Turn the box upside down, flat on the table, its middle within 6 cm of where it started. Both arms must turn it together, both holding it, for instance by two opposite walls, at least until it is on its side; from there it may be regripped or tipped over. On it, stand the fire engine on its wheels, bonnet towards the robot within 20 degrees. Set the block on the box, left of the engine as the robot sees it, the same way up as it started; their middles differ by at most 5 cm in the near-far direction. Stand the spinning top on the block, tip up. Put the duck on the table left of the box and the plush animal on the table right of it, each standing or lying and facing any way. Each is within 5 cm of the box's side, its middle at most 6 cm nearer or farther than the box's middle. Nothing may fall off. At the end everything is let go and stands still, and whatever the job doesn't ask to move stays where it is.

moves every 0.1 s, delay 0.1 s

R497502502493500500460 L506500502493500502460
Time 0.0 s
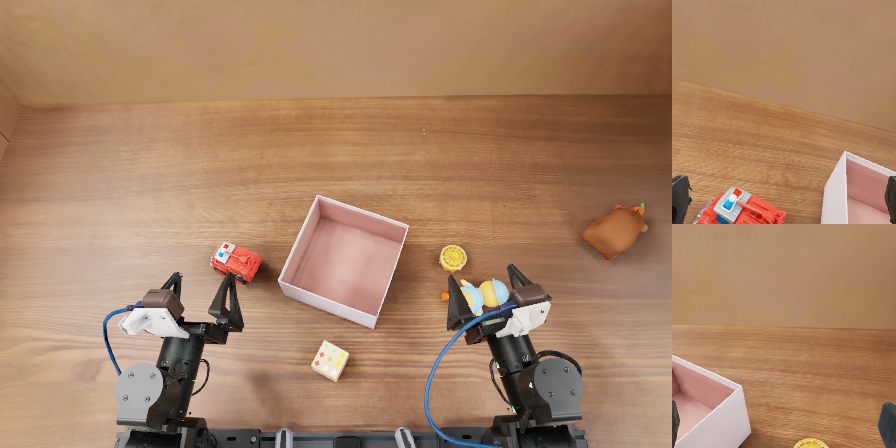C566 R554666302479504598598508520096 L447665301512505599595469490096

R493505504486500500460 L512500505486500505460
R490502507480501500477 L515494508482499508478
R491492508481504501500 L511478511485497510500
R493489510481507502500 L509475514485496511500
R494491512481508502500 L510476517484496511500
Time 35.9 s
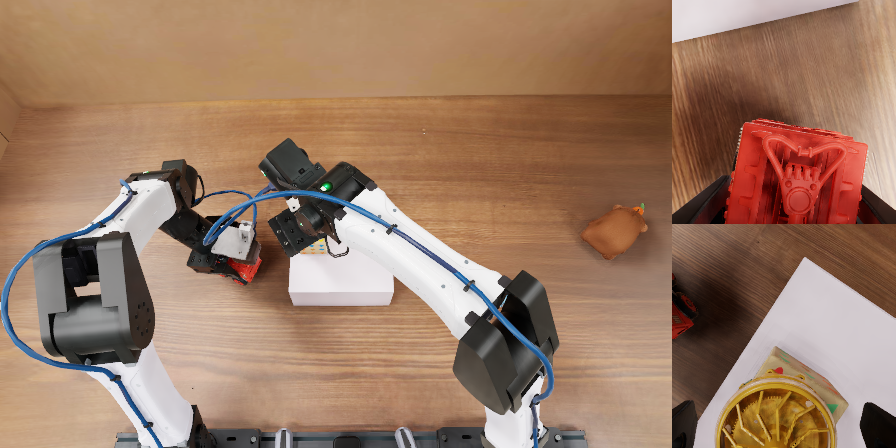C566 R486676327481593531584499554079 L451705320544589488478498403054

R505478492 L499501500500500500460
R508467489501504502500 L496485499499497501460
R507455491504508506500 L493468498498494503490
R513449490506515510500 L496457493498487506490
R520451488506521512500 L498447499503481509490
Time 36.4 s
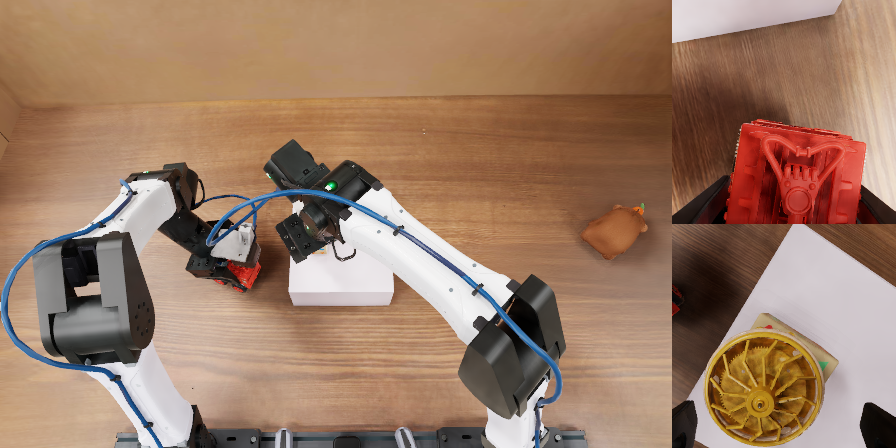C566 R490671323483594528587501550079 L451703315544588482482489402053

R519465490504518509500 L499453503506483508490
R526479490501521507500 L500469502504489505490
R534489489499524506500 L499486501501494503490
R542491488499528506500 L498492500500497502490
R543488489501530506500 L498492500
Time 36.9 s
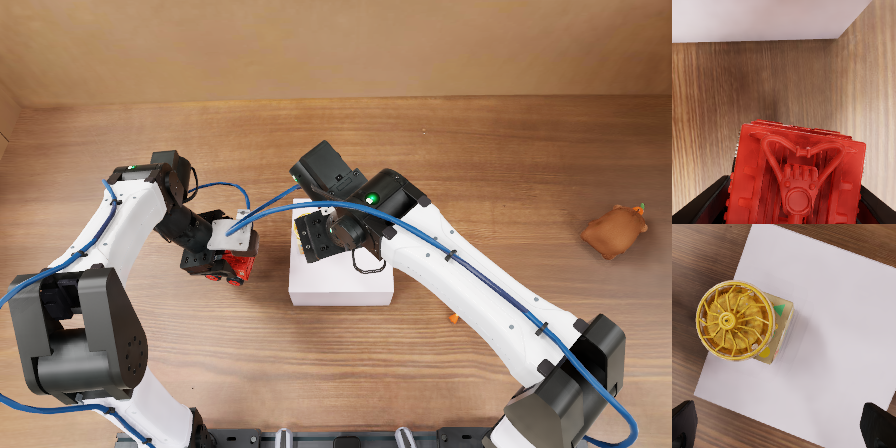C566 R501664317483593532596509527079 L451693316540591491496492400053

R542491491501530506500 L505481493501492504490
R541497492500530504500 L511470485501485506490
R530498496501523503500 L511470486502485506490
R529501497501522502500 L513468486502481506490
R533504496500524502500 L516472484500477506490
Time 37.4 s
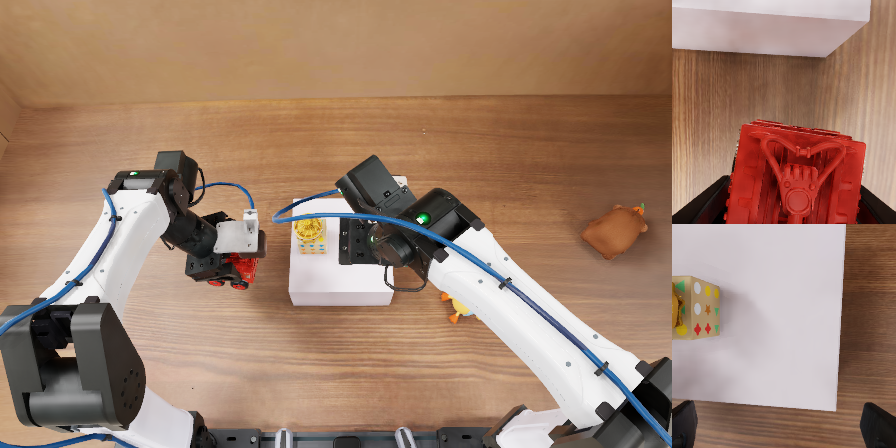C566 R514665312489594533599513497079 L456685312536593497509493401053

R528501497501520501500 L513478485500481505490
R528502498501521501500 L516476486501478504490
R531506497501523500500 L518475485501476504490
R527504498501520500500 L515480488501480504490
R527506499502521500500 L517478490503477503490
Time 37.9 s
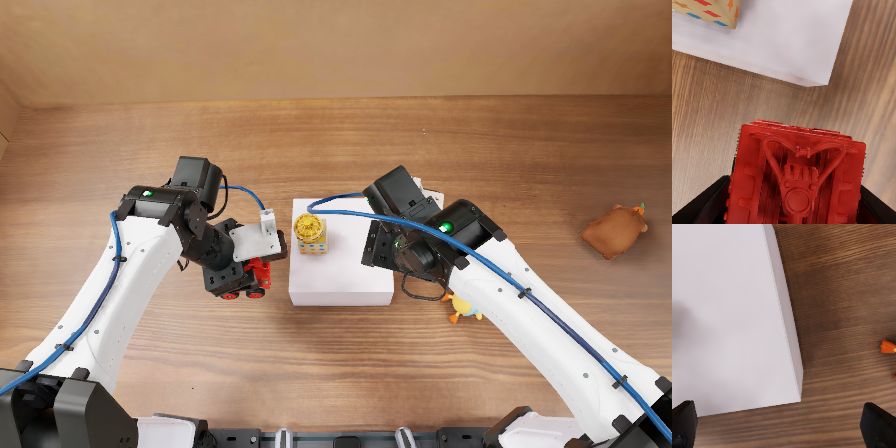C566 R526670310497595531595512473079 L465677305531595504531495405053

R530509498501524499500 L520479489503475503490
R537514497500527498500 L528476489503472502490
R538515497500529497500 L531474492505469501490
R538515498501529497500 L532475498506467500490
R537515498502529496500 L532474503507466499490
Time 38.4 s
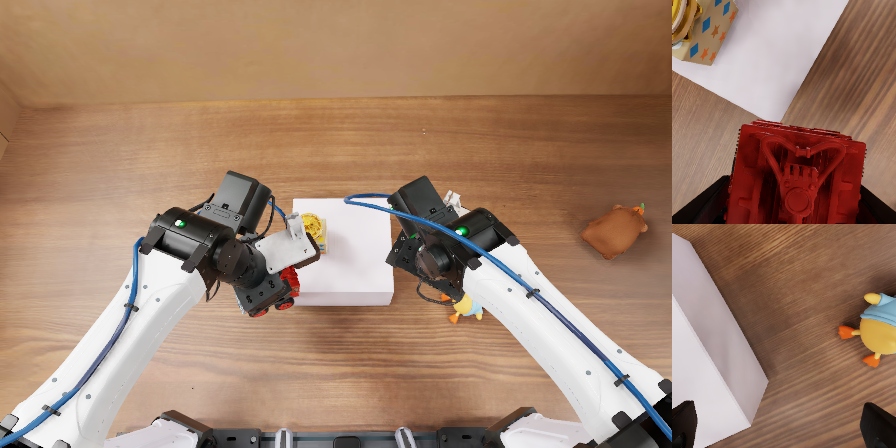C566 R538679308507597525583508445079 L478671298524596512554497416053

R537515498502530496500 L533472510508465498490
R536516498502530495500 L536469516510465497490
R536516498502529495500 L538473522510465496490
R537518497501529494500 L538479525509465496490
R538520496500529493500 L536483529509466496490
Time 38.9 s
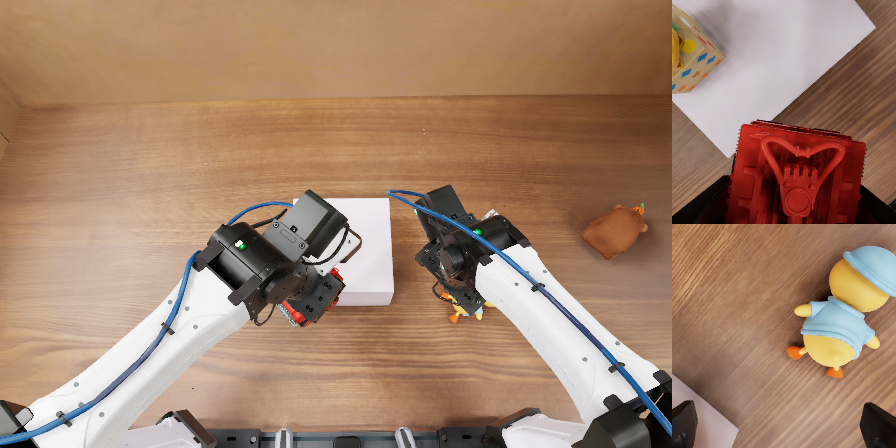C566 R551687306519597518560504420079 L494666297518596523579499439053

R538522496500529492500 L536484533510467496490
R537521496501528492500 L533487539510467496490
R537520495501527492500 L530491542511468496490
R526511497501519493500 L524496546511468496490
R516504498501512494500 L519498547511470496490
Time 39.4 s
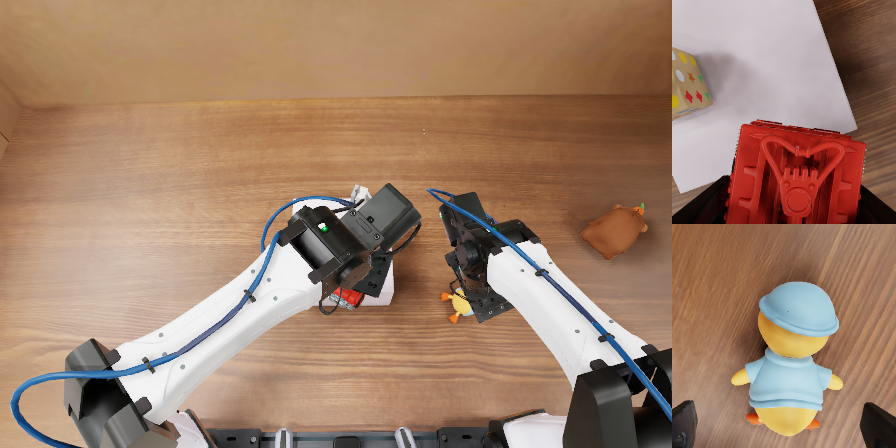C566 R564696304528596508531498405079 L509669308509594532596501471053

R508499501502506495500 L511494537510478497490
R507499501502504496500 L505495535509480498490
R506499501501503496500 L503494535509481498490
R506499501501503496500 L502496535509482498490
R505499500501502496500 L499496529508486499490
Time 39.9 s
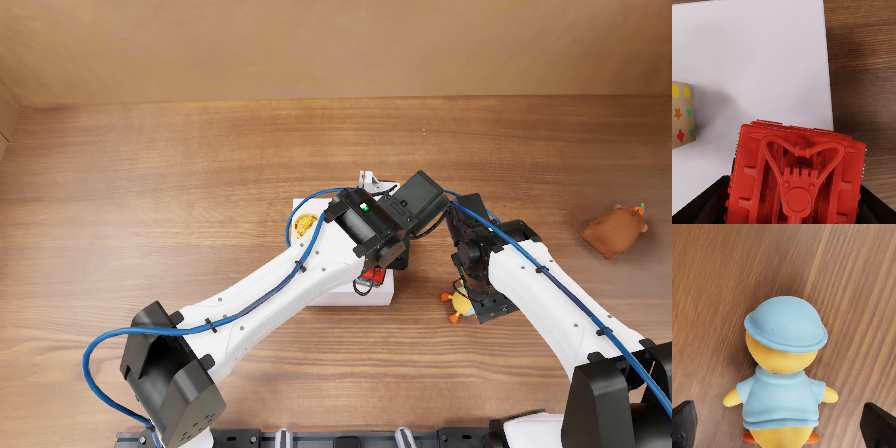C566 R565696304531595508527499404079 L513673317501593537600501494053

R504499500501502497500 L496495528508487499490
R502499500 L497493527508488499490
L496493526508489499490
L496494524507490499490
L496493523507491499490
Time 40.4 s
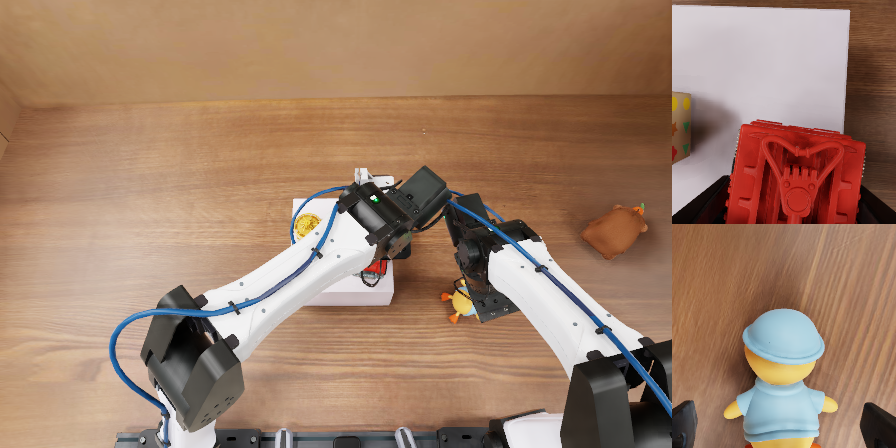C566 R566696304533594508525500403079 L512677321496593537600502506053

L497493523508491499490
L497493523508492500490
L497492522507492500490
L497490520507494500490
L497488518507495500490
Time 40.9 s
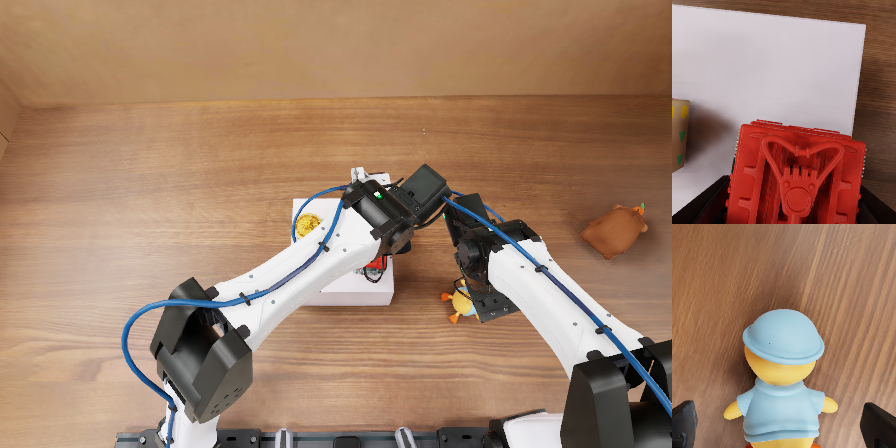C566 R566696304533594508525499403079 L512679323493592538599502512053

L497487516507496500490
L497487516507497500490
L498487516506497500490
L498490513505498500490
L498494508503499500490
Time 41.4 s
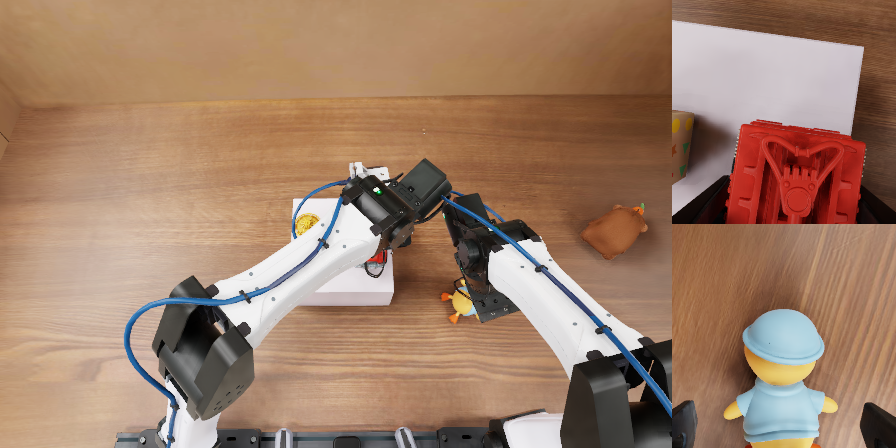C566 R566696304533594508525499403079 L512676327493591542599501515053

L499499503
hold
hold
hold
R504511500 L500507500
R508522501 L500514500500499500490
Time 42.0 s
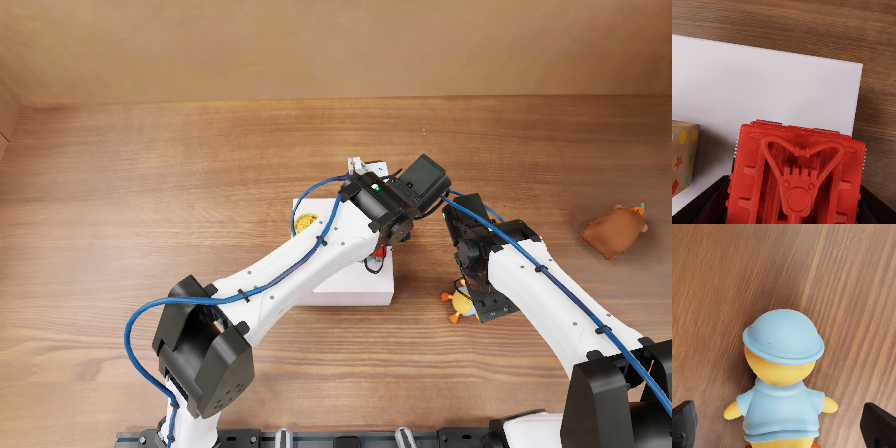C566 R566696304533594509525500403079 L512676328493590544599500516053

R511531500 L498520497
R513532499 L494527493497500503490
R512528499 L493528492496500504490
R510524500 L492525491496500504490
R507514499 L493519492496500503490
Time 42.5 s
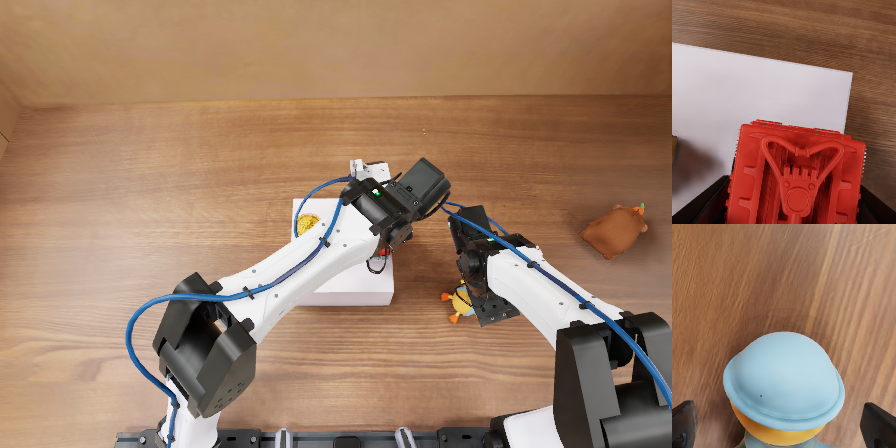C566 R570709305534594508524500403079 L513680329495589546599498516053

R504507499 L493515492496500503490
R502502500 L493513492497500503490
L494513492497500503490
L493513492497500503490
L493512492497500503490
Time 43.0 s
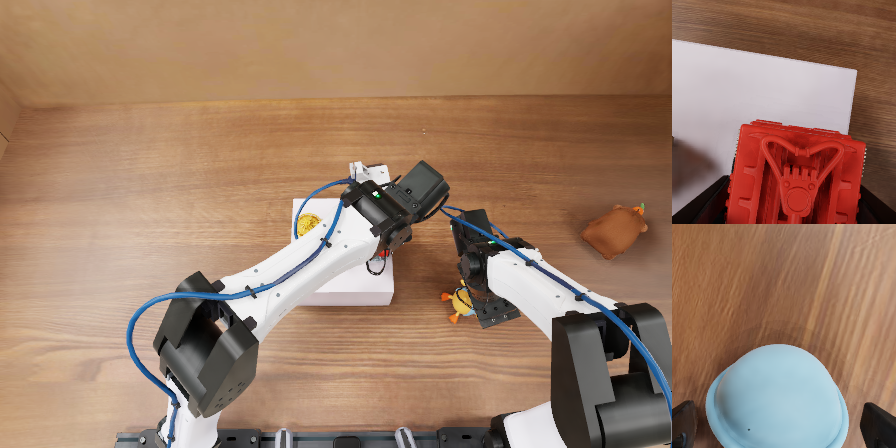C566 R571710305534594508525499403079 L513682329494589545599499516053

R501501500500500501460 L495509494497500502526
R500501500500500501460 L497505496498500501526
R499500500500500501460 L498494491498500501521
R499500500500500501460 L501481487
R499501500500500501460 L504469485
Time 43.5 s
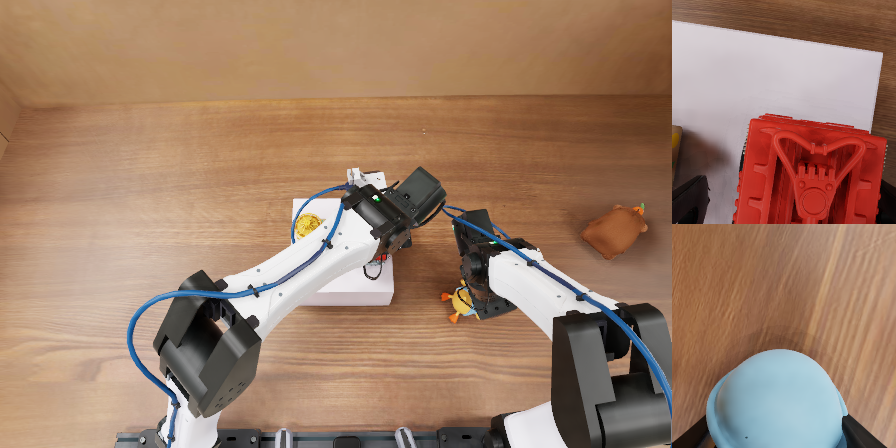C566 R572710305534594508525499403046 L510684326489591541599504517077

R499500500500500501460 L509456487503500497500
R494483498501497501490 L507443486506501493500
R489465497502494502490 L500436483508501491500
R479455498506489503490 L490441484508500491500
R471452508512485503490 L483452485507500492500
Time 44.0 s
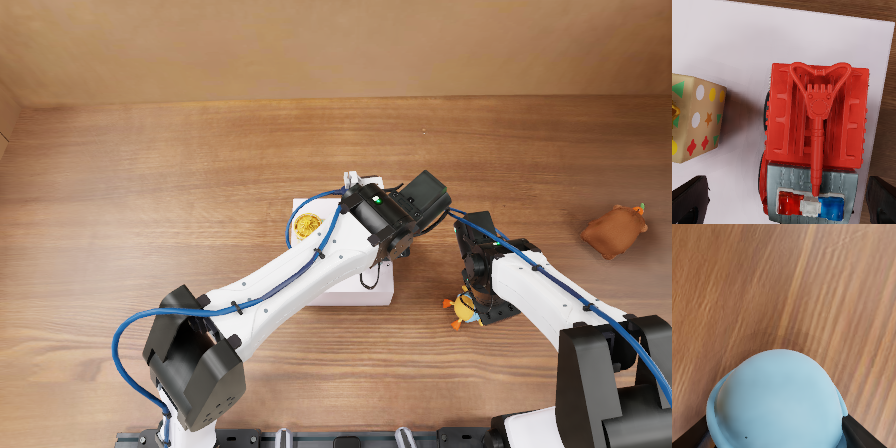C566 R570705300532595506528497404046 L508671319490591541599503516077

R470459510512485503490 L481470486504500495500
R468464506510484503490 L473482485
R464465503509484504490 L467485486
R472471505508488503490 L474485491
R470472506509488504490 L474484491501503497500
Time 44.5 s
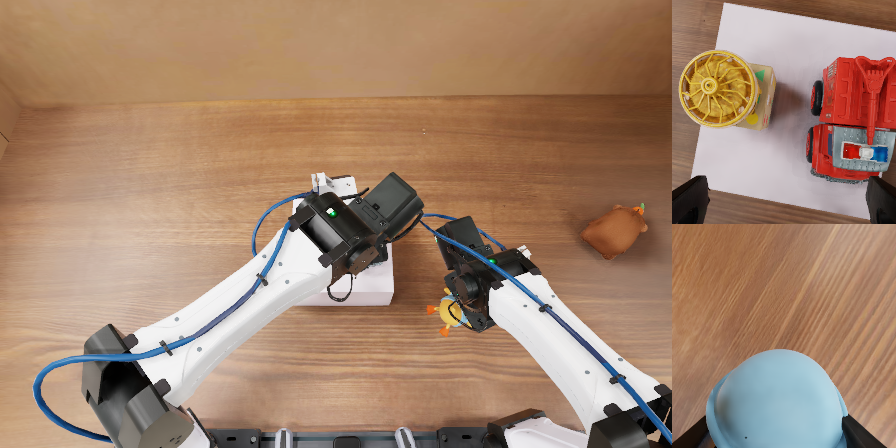C566 R559694299525595519547505412046 L497664314491590543598500519077

R466472503508487504490 L470487489500504497500
R457469501508484505490 L463489487499503498500
R454468502508484506490 L462488488500503497500
R454469501508484507490 L463489488499504497500
R453471500507485507490 L463492488498505498500
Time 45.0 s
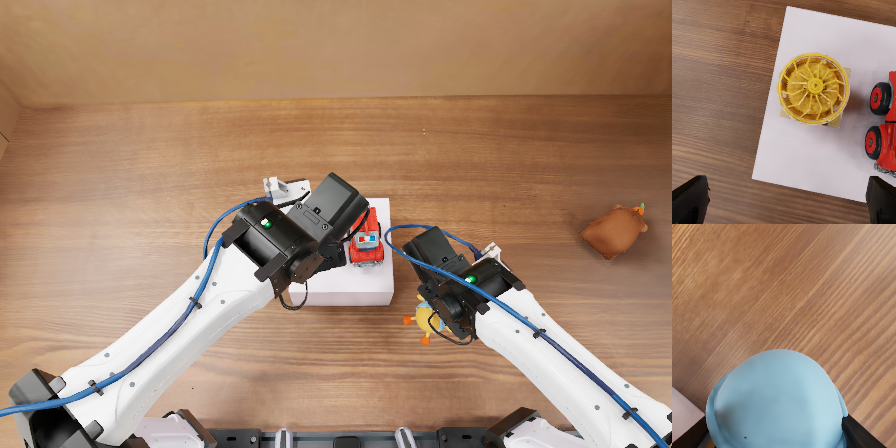C566 R544688297517595527565510425046 L480662311491590542598500520077

R453471499506485507490 L464494488498505498500
R452472499505485507490 L464496488498506499500
R452475499504485507490 L464496488498506499500
R451479499503485506490 L464496489498506499500
R451481498503485505490 L464497489497506498500
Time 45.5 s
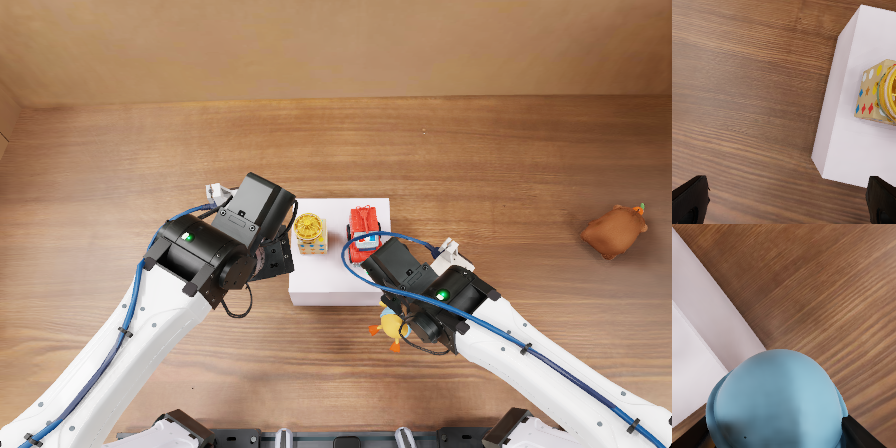C566 R527682295503594533579518441046 L462662308490591540598501522077

R450481499503484504490 L465498489497507498500
R449481500503483504490 L465500488497507498500
R448481501503483504490 L467500488497508498500
R447483502503483503490 L467500488497508498500
R446484502504483503490 L468500489497509498500
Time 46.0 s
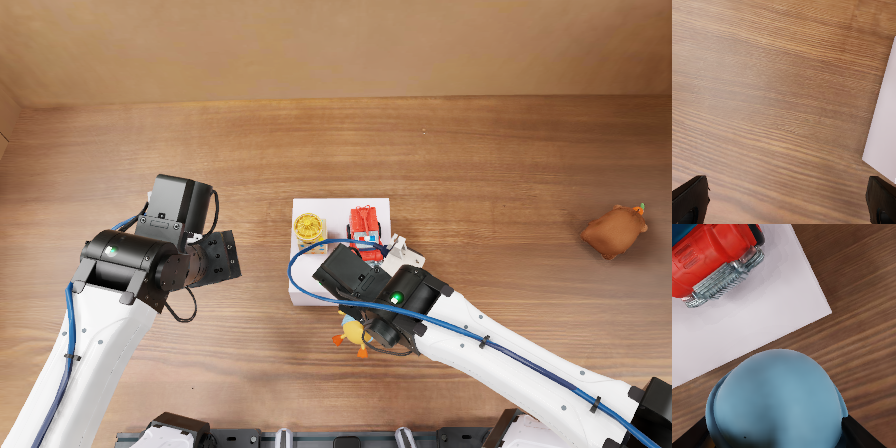C566 R509679294495595532589519458046 L443663305490593536597501524077

R447486503504483502490 L468501489497509498500
R447487504504483502490 L469501489498510497500
R447488505504483501490 L469501489499510497500
R447489505504482501490 L470500490499510497500
R448491507504482501490 L471500490500510497500
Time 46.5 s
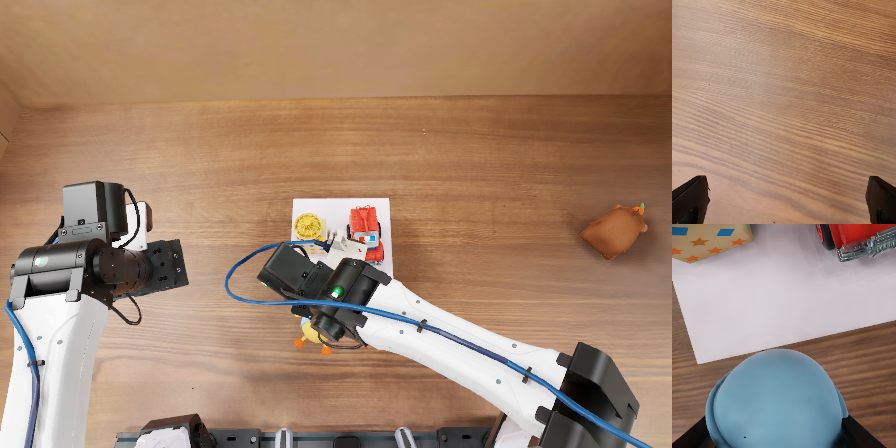C566 R490679296490594531596518478046 L425665301490594531597502525077

R448494509504482500490 L471501489501510497500
R448495510504482500490 L471502490501510497500
R450498512504482499490 L472505491501511497500
R452500514504482499490 L473505492501511498500
R454502514504482498490 L473504493502510498500
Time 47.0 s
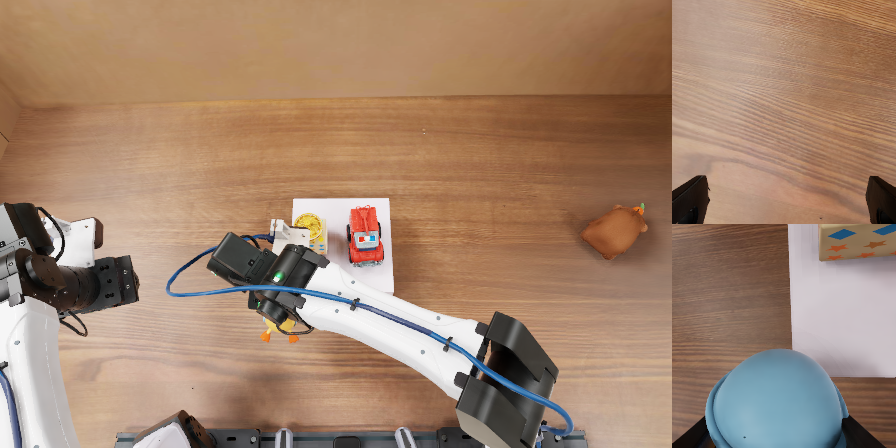C566 R473682302486594531599515498046 L408667295491595529597501525077

R458507516504481497490 L485501499503509498500
R461510519504481497490 L496498504504509499500
R464511521504481496490 L503494508505508499500
R469513524504481496490 L503494507505506499500
R474515528504481496490 L503494507504504499500
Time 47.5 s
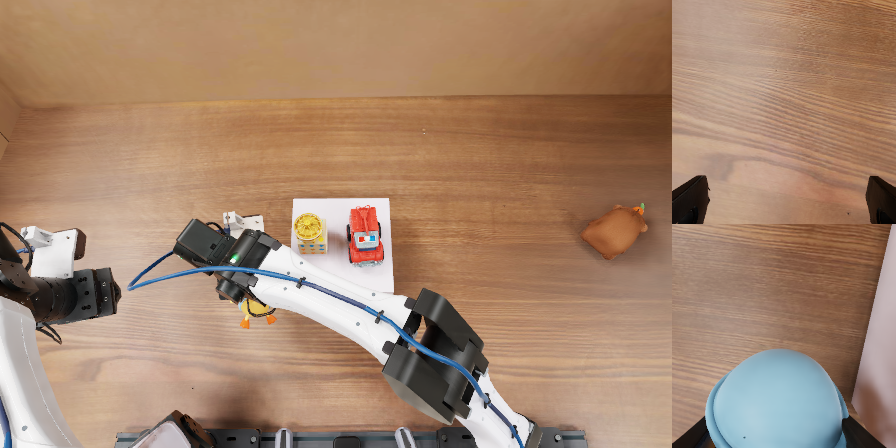C566 R458691310485594530597509521046 L404669293493596529598501520077

R479516531503482496490 L503494507504504499500
R486508522503487498490 L503494506504503499500
R489507519503488499490 L502495505503502500500
R488504518503489500490 L500495504
R487505521503489500490 L499496502
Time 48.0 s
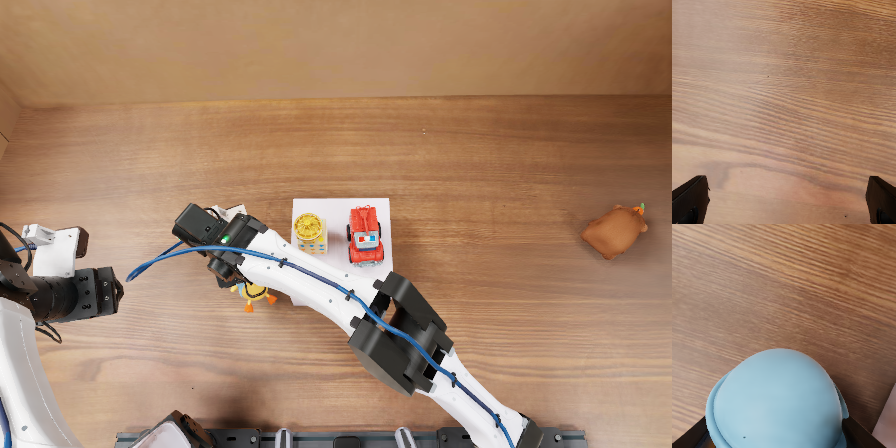C566 R455699319486595528593503537046 L405669294496595531599499517077

R490504517502492500490 L499496502
R493503514502493500490 L499496501
R493500511502493500490 L499496501
R493499511502494501490 L499496501
R494500510502495501490 L499497501
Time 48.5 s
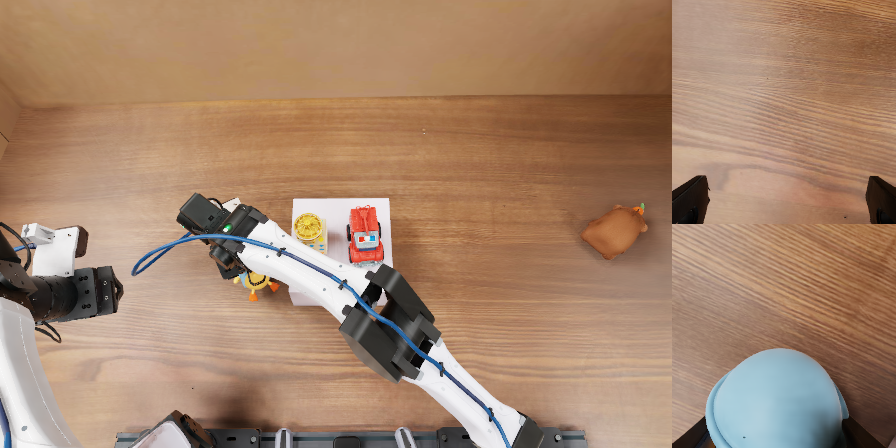C566 R454703324486595528589500545046 L404668294496595532599499516077

R495499510502495501490
R493499510502496501490
R492498511502496502490
R492498509502496502490
R493496507502497502490
